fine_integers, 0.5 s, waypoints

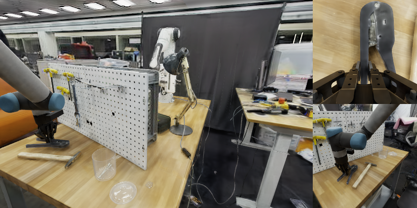R 524 382 28, 3 -7 -100, -91 -41 0, 13. Camera 157 -445 468, 84 45 -30, 48 -88 2
52442,38183,2768,25978,-16906,1021,1281

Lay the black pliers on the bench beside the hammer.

52464,38400,2371,25905,-17035,858,0
